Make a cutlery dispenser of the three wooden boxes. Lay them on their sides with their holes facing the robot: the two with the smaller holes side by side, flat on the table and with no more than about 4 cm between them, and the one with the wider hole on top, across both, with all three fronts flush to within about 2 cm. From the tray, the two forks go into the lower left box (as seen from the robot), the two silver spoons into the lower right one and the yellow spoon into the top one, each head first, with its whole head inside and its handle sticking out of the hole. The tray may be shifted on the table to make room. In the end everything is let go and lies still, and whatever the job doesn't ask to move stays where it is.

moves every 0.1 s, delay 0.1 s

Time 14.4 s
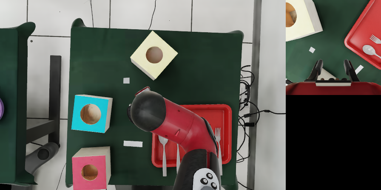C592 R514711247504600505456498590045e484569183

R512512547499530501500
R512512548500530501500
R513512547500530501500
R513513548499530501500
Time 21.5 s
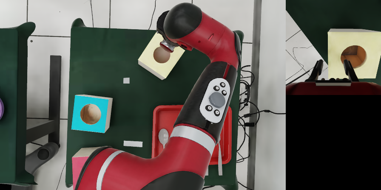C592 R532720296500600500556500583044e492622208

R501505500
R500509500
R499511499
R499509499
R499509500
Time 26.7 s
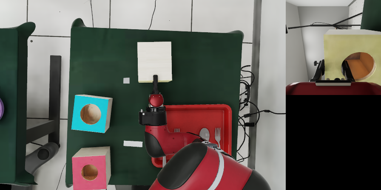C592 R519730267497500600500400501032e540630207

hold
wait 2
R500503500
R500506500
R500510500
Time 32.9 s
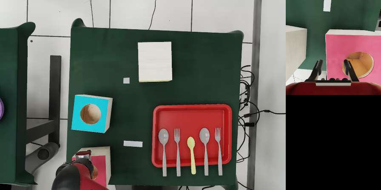C592 R457730186500600500494500600044e458562163

R501502499
hold
hold
R501501499500501500460
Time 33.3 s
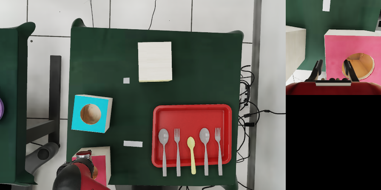C592 R457731186500600500494500600044e459563165

R501501499500501500460
R500500499500500500468
R500500499500500499468
R501501499500500499468
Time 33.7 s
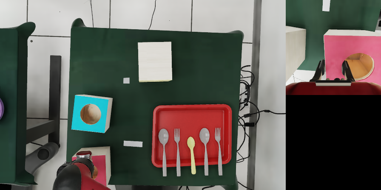C592 R457731186500600500495500600032e459563165

R500501499e500500500
hold
hold
hold
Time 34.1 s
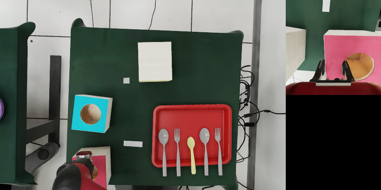C592 R457731185500600500494500600032e458562164

hold
R500495500
R501489500
R513481504504501500490e520483494
R524477508508501500490e544478503
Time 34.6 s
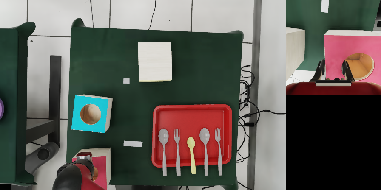C592 R458728185500600500494500600032e460560162

R543473511510504502490
R556471516513505502490
R568471520515507501490
R572473521516508501490
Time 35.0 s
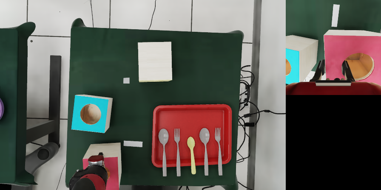C592 R473719189500599517496483599032e484553166

R573476522517508500490
R575478522517508500490e579495502
R574482523517508500490
R576484526517508498490
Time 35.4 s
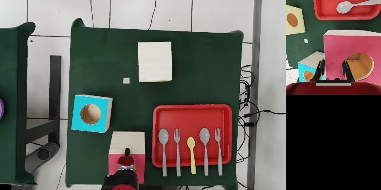C592 R497709196500592540502460592032e516550168

R575489529518509498490
R573492530519508499490
R571498533519508499490
R570501536520508498490
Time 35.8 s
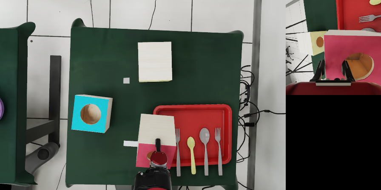C592 R526704210507575566508434575032e550559172

R564508540521506498490
R559513543522504497490
R551520549522502497490
R543525553522500497490
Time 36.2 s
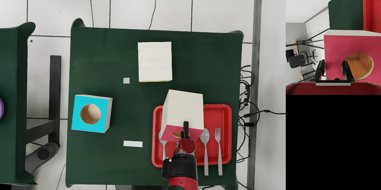C592 R546706225512554583508416553032e574577175

R532529558523497498490
R524532560523496498490
R515534560522494498490
R509535560521493498490
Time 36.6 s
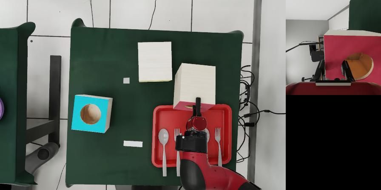C592 R557716247508525596502403525032e591605180

R503531552517493499490
R500528544514494499490e500554507
R496519529509495499490e498537505
R497513518505498500490
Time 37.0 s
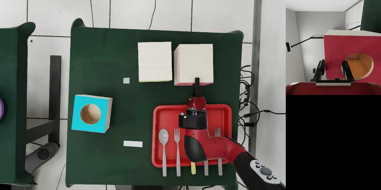C592 R558728265499504600500400504033e594628182

R498505509
R498501505
R498498503
R499498502
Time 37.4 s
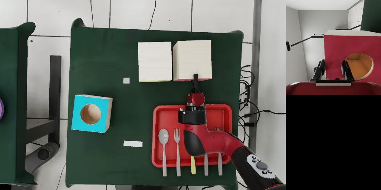C592 R557731268498501600500400501033e594633183

R499498502
R499498502
R500498501
hold
hold
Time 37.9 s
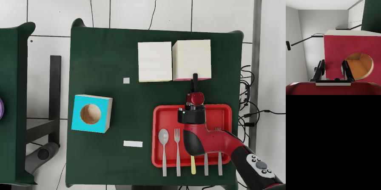C592 R557730268497501600500400501033e593633183

hold
R501504501
R500508500
R499512499
R498514498
R499510499
